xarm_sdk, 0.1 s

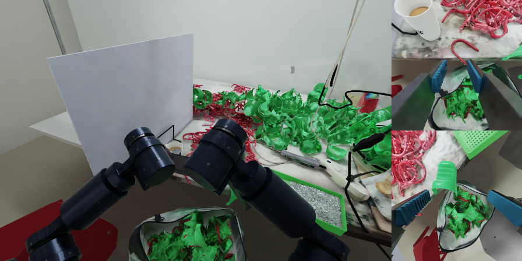R 527 -125 97, 36 -21 -91, -87 -43 -24, 91. L 634 54 79, 54 -21 -82, -36 -93 1, 33. Base. Camera 140 2 557, 85 -1 -53, -2 -100 -1
right.set_servo_cartesian([526.7, -124.9, 97.2, -165.1, -19.5, -68.9])
right.set_gripper_position(845)
left.set_servo_cartesian([633.7, 53.5, 79.3, 179.5, -35.2, -20.8])
left.set_gripper_position(307)
base.move(0.0, 0.0, 0.0)

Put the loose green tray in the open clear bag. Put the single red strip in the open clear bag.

right.set_servo_cartesian([526.9, -124.7, 97.1, -165.1, -19.5, -68.8])
right.set_gripper_position(846)
left.set_servo_cartesian([633.6, 53.3, 79.6, 179.4, -35.2, -20.6])
left.set_gripper_position(300)
base.move(9.7, -0.3, 0.0)
